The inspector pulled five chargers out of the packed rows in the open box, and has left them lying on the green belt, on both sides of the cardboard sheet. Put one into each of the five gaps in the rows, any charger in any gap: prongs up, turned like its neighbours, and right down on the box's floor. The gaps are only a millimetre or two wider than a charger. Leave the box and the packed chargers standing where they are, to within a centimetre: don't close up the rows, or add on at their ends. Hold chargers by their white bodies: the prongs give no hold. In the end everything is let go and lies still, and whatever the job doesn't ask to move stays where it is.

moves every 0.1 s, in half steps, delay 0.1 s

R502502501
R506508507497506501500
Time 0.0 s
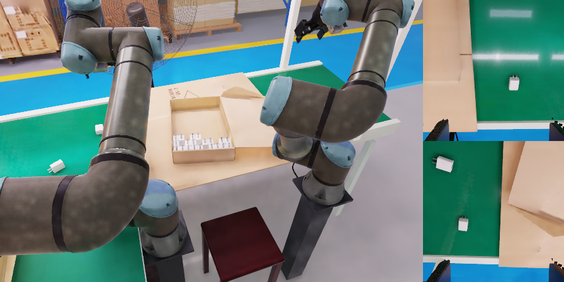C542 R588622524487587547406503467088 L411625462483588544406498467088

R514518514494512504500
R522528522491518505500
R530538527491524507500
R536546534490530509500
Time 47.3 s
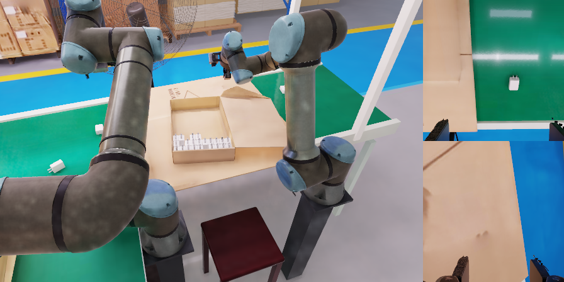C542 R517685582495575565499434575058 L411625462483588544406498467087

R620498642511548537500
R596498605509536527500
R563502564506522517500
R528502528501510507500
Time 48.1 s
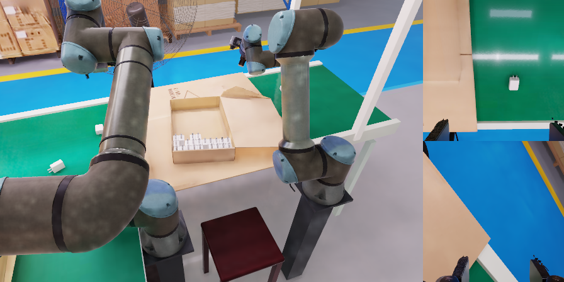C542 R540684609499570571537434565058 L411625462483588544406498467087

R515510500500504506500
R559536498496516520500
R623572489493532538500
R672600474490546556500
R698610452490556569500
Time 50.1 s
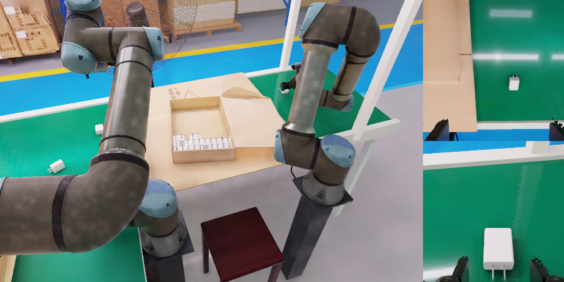C542 R598718589487571569598500519058 L411625462483588544406498467087

R499522513
R497524514
R497530518
R497524514
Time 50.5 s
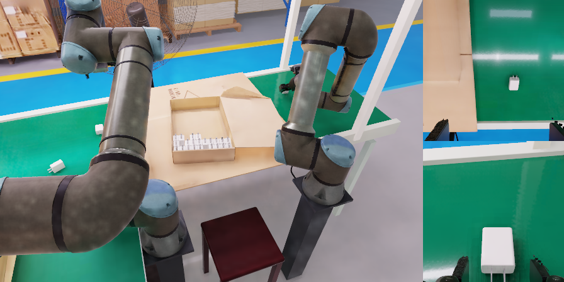C542 R598722592487571569598500519058 L411625462483588544406498467087

R498518510
R498510506500502500460
R500506504500502500460
R501502503500500500460
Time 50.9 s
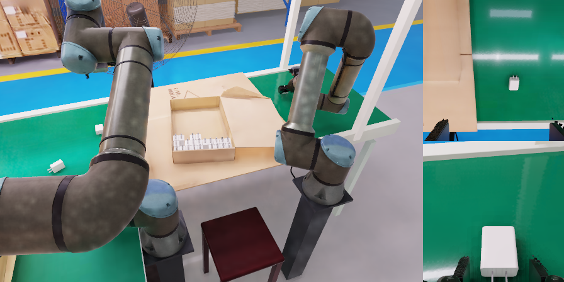C542 R598725594487571569598500518049 L411625462483588544406498467087

R499500502500500500460
R500500500500500500467
R500498500500500500467
R500486500500498500467
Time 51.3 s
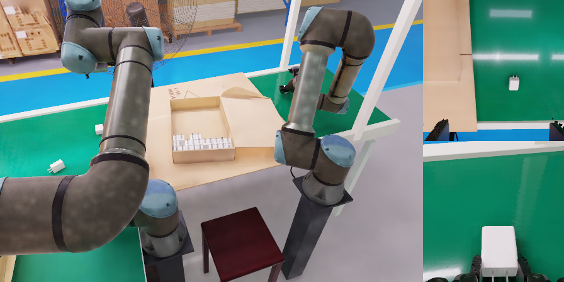C542 R597725594487571569598500518034 L411625462483588544406498467087

R500474500
R500466500493490491490
R501466498485480479490
R500464500480470470490
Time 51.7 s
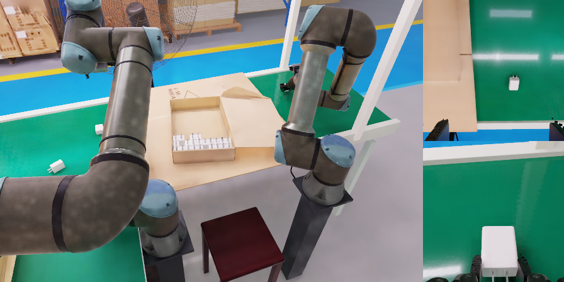C542 R597721594487573567598498522034 L411625462483588544406498467087

R500464500480470470490
R500466500479470472490
R500466500479470472490
R500464500479470472490
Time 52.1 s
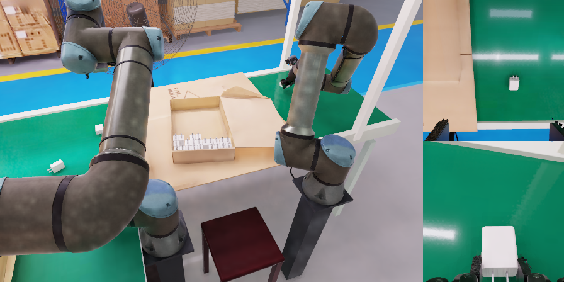C542 R598715593490584554590485540034 L411625462483588544406498467087

R500464500479470472490
R500476500486480481490
R500486500494490493490
hold
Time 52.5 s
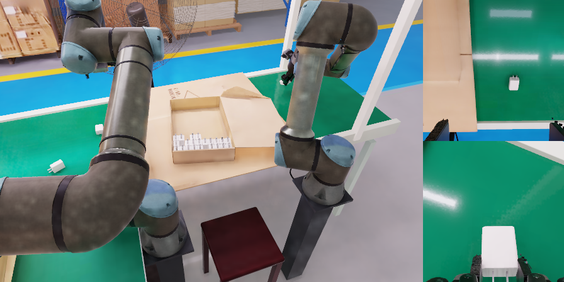C542 R598710593495590542580478556034 L411625462483588544406498467087

hold
hold
hold
R482494497
R433478495496492499490
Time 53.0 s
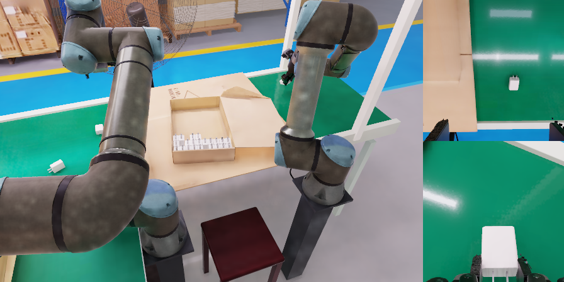C542 R598710593494590543580479556034 L411625462483588544406498467087

R361452486494482500490
R293422467490470498490
R243398436489464500490
R215382399486460497490
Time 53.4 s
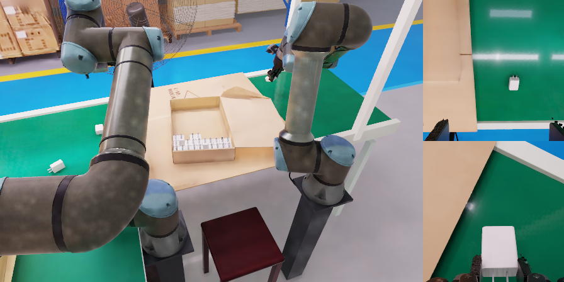C542 R572701589490592537572481566034 L411625462483588544406498467087

R311418423492474499490
R315414396493472497490
R308404361491468494490
R326412375493470495490
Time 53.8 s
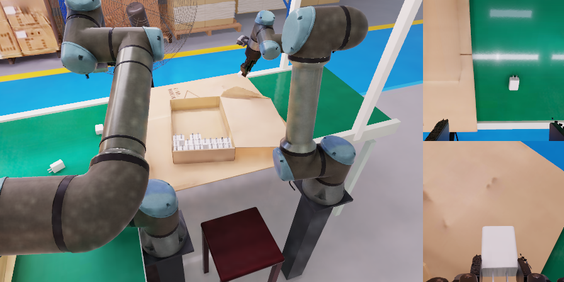C542 R533684572485595529558485580034 L411625462483588544406498467087

R352416363493472495490
R369418347491474494490
R342392297492466493490
R394414335494474493490
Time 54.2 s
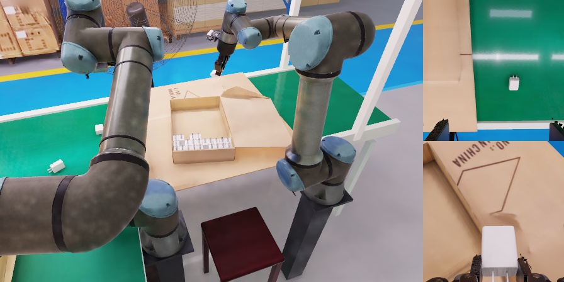C542 R504668544484597520540488591034 L411625462483588544406498467087

R439446394497482497490
R474474453499492497490
R494494489
hold
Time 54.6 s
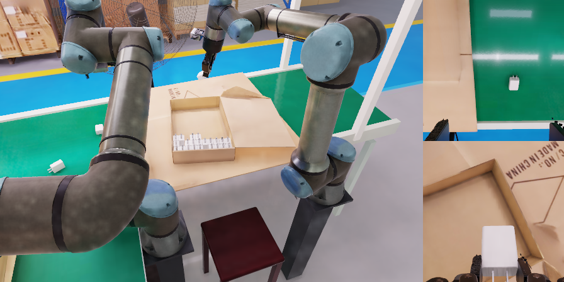C542 R493659526484597517531488594034 L411625462483588544406498467087

hold
hold
R491512484497498497490
R480546436488492482490
R470590370475484460490
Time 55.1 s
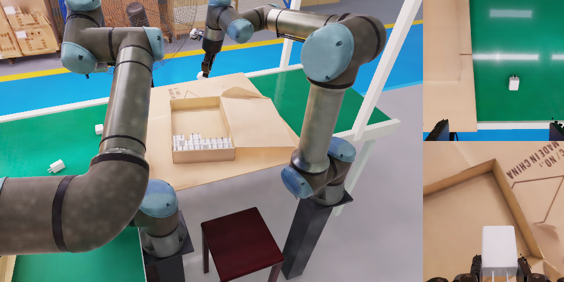C542 R492660524486598516530489595034 L411625462483588544406498467087

R473620313470476441490
R490622283471470428490
R511606278477464422490
R528580300487462426490
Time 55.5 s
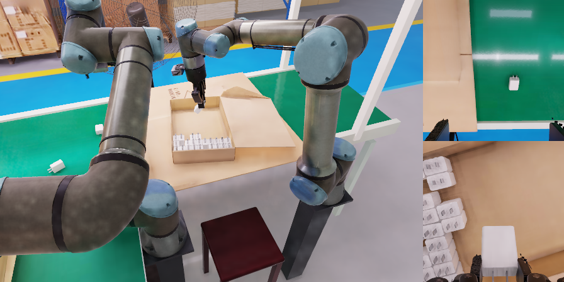C542 R489679491521598499513498599034 L411625462483588544406498467087

R533554343495466438490
R526530403499476459490
R511512457499488480490
R504504491500496496490
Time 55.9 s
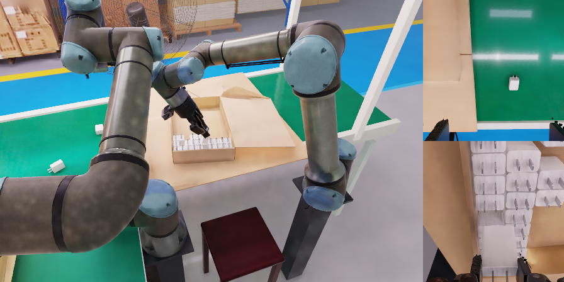C542 R494689465555584503493501600034 L411625462483588544406498467087

hold
hold
hold
hold
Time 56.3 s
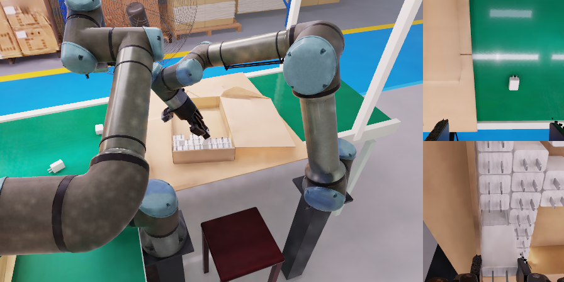C542 R494689465554584503492501600034 L411625462483588544406498467087

R503508499
R503514499
R503518499
R503518499
R503514499
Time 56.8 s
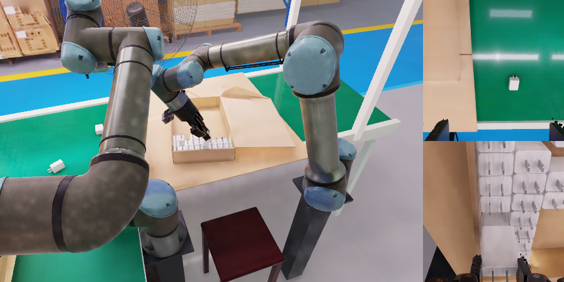C542 R494691465554584503492501600034 L411625462483588544406498467087

R501514496
R501512496
R500514494
R500510496
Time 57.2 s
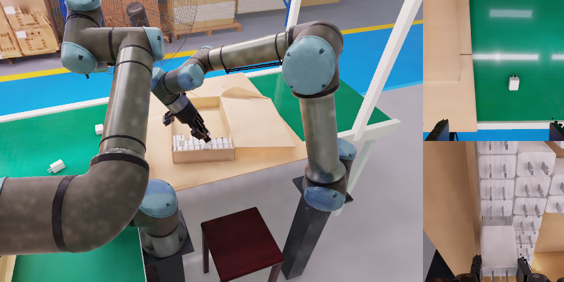C542 R495693464554584503492501600034 L411625462483588544406498467087

R499510497
R501510498
R501512498
R501508498
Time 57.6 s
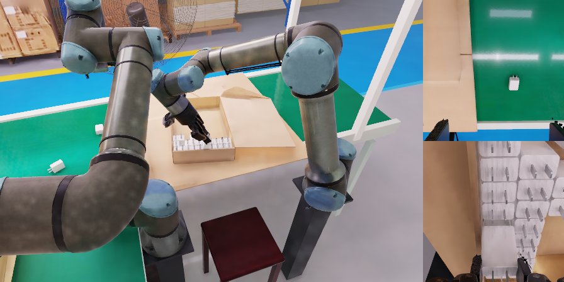C542 R495694464554584503492501600034 L411625462483588544406498467087

R500508500
R501508498
R501508498
R503506499
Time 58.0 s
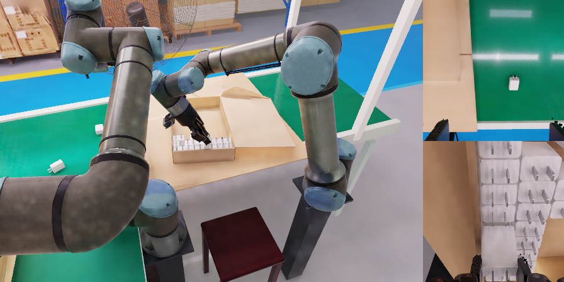C542 R495695464554584503492501600034 L411625462483588544406498467087

R504504500
R503504499
R502502501
hold
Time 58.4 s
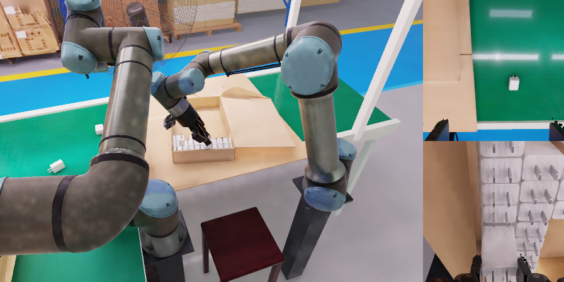C542 R495696464554584503492501600034 L411625462483588544406498467087

R500502500
R500504500501500498490
R498506499501500496490
R498506499500500494490
R496506499500500494490
R496504500
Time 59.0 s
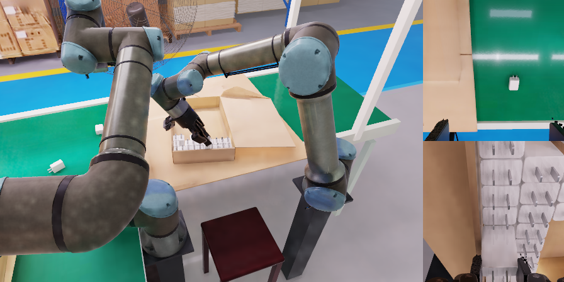C542 R495697464557582503493501600034 L411625462483588544406498467087

R496504500500498496490
hold
hold
hold
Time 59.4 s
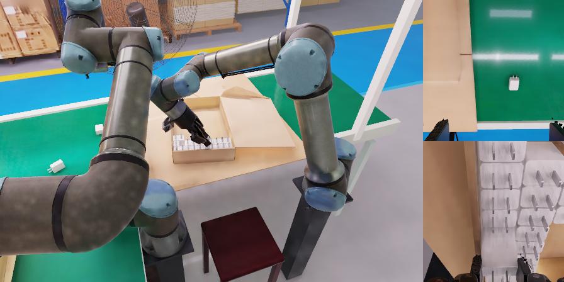C542 R495697464558581504492501600034 L411625462483588544406498467087

hold
R496506499502500490490
R492512499503500477490
R491516501503500475490
R493516501502500479490
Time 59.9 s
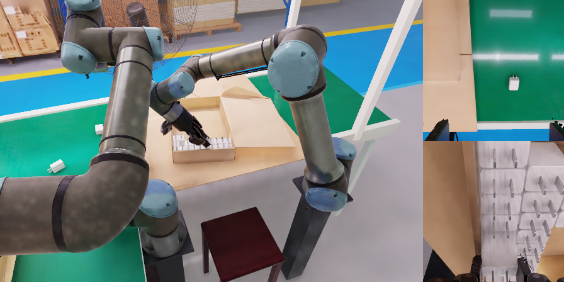C542 R494698464564576505492501600034 L411625462483588544406498467087

R496514499501500487490
R496510499501500492514
R500506500
R500500500
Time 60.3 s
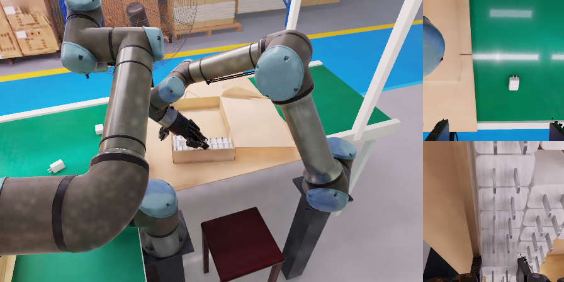C542 R493701464570571505492501600039 L411625462483588544406498467087

R500498500500500500496
R500488500500500500489
R500478500500500500490
R499466502500500500525
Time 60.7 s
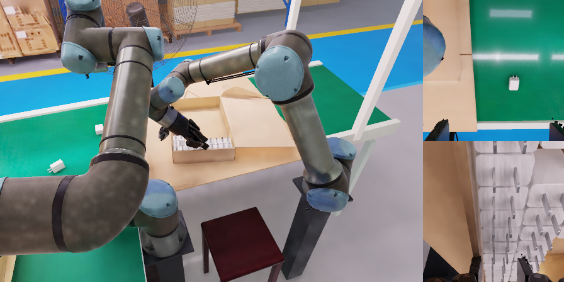C542 R493700464570571505492501600036 L411625462483588544406498467087

R499464502500500500524
R499476502500500500523
R500488500500500500509
hold
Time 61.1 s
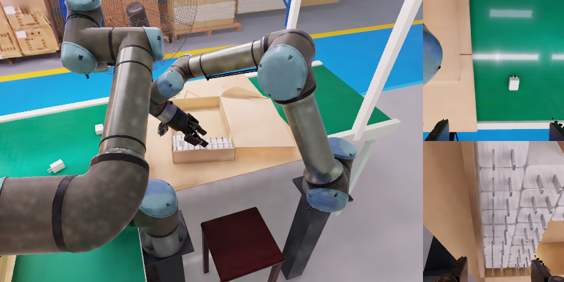C542 R493695464571571505492501600061 L411625462483588544406498467087

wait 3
R506496517499504502500
R522492558499516502500
R547484614500530500500
R577480658501544498500
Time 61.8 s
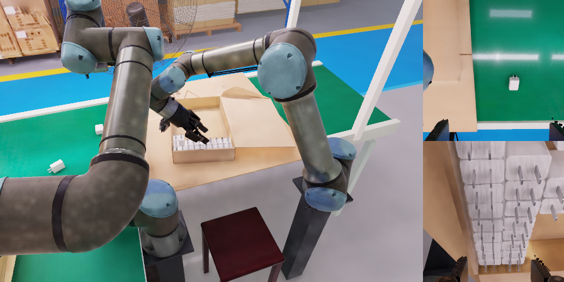C542 R495694470570571501497501600060 L411625462483588544406498467087

R603474679500552500500
R621472677500554500500
R626474658500550500500
R612478624500542500500
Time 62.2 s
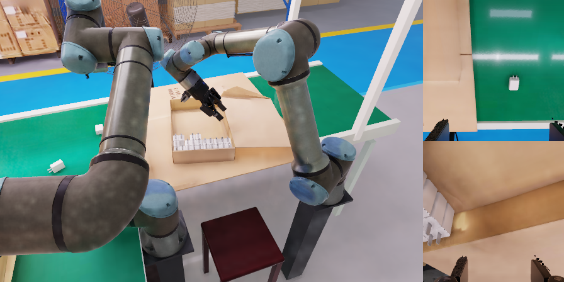C542 R513690500568571480528501596060 L411625462483588544406498467087

R579486577500528500500
R538492534500512500500
R510498508
hold
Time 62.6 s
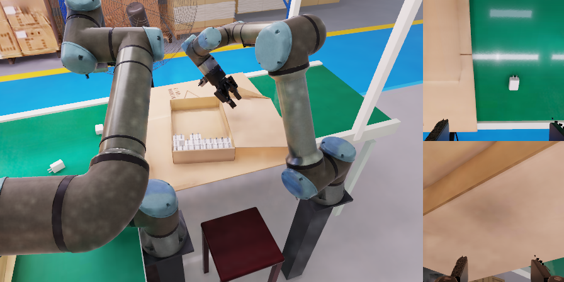C542 R526687513564571469543501590060 L411625462483588544406498467087

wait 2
L497504503499496497500
L489518511496488490500
L477538521491474479500
L460562531487462469500
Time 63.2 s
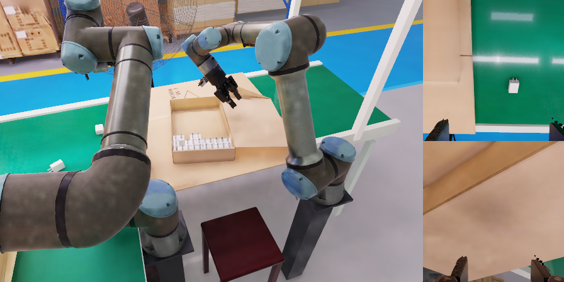C542 R526687513564571469543501591060 L409627463484590541407501462087

L440584536482448458500
L418604538480436449500
L396622534478424442500
L377640522480414438500
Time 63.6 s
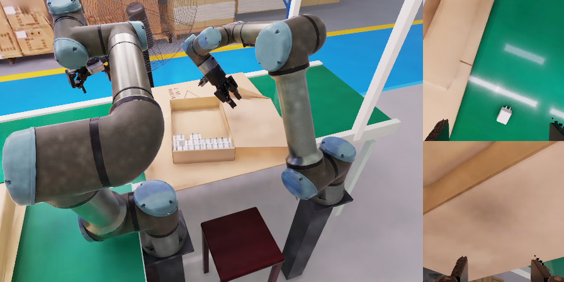C542 R526687513564571469542501591060 L396645470500597526433519429087

L360654506482408432500
L348664487483404429500
L341668467486402428500
L344670444487402430500
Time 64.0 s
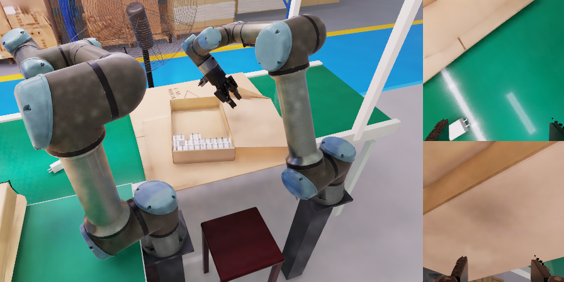C542 R526687513564571469542501591060 L373670469525594523486527405087

L351664426491406432500
L365654416493414437500
L386636414497424443500
L410616419497436454500
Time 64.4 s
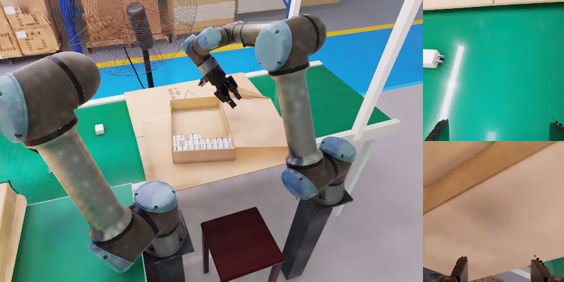C542 R526687513564571469542501591060 L348699456545581538549513414087

L434586433499452465500
L461554458500470478500
L481524482502486490500
L495506496
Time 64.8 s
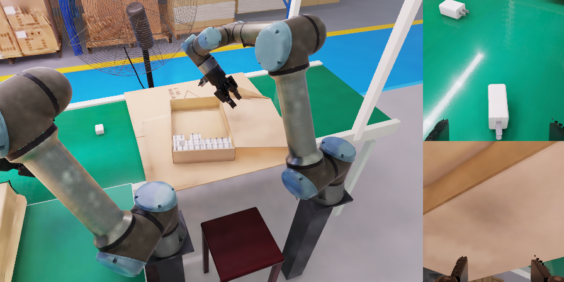C542 R526687513564571469542501591060 L336714445549571551573500431087

hold
hold
hold
L505510504500500500460
L512520509500500500460
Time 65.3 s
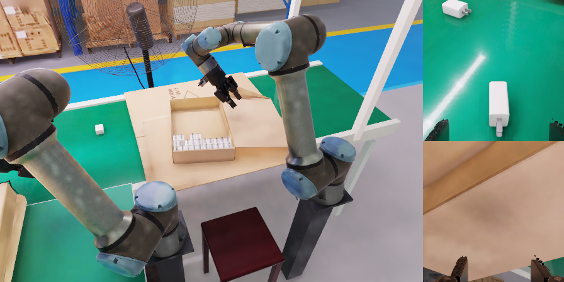C542 R526687513564571469542501591060 L336714445548571552573500432087

L517528511500498500461
L518528514500498500477
L516528513500498500492
L514528514
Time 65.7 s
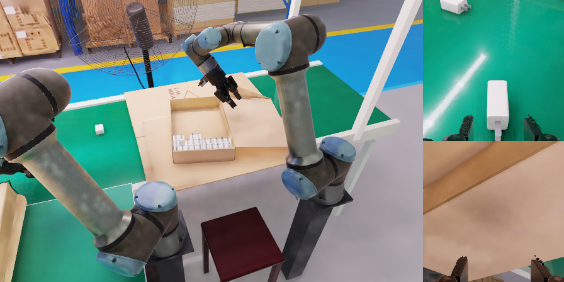C542 R526687513564571469542501591060 L339718447548571552574500433048

L512528513
L509520510
L508516507
L506512507
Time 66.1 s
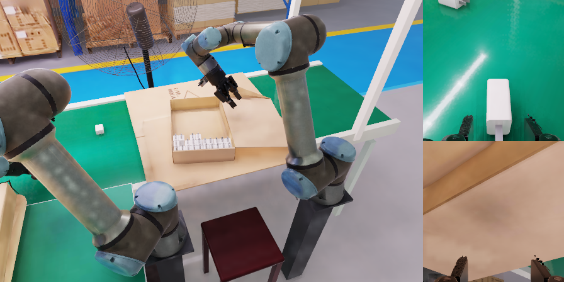C542 R526687513564571469542501591060 L341723449548571552574500433048

L504510506500500500460
L503506503500500500460
L502502501500500500460
L502500501500502500468
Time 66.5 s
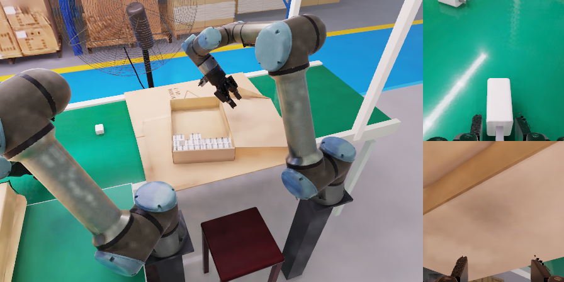C542 R526687513564571469542501591060 L341724450547571552574500433027

L502500501500502500478
L502498501500502500478
L502488501498500499478
L500476500
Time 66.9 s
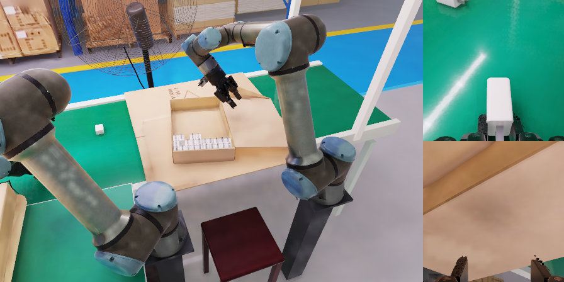C542 R526687513564571469542501591060 L341724450548571552573500432022

L500464500502512512490
L497464501507524525490
L500464500508532533490
L498466499508532533490
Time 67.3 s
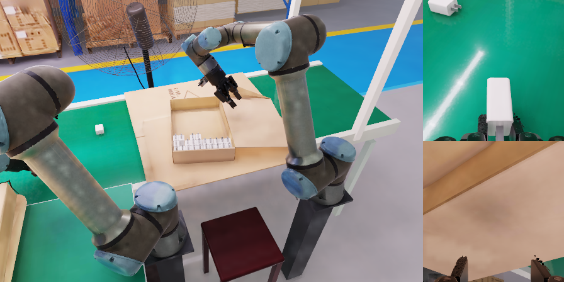C542 R526687513564571469542501591060 L341718450545575549565510425022

L500476500504522521490
L499488502503510510490
L500498500
hold
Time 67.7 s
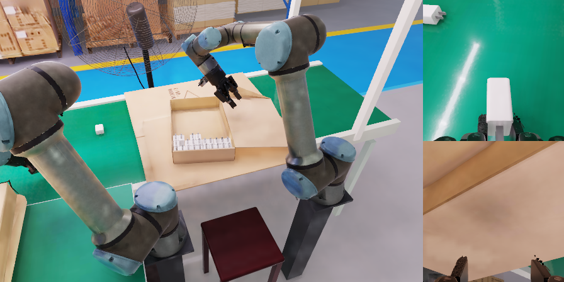C542 R526687513564571469542501591060 L341715450543578546557517419022

hold
L503498503500502500490
L514496512499506504490
L533494526495514507490
L551492540492520510490
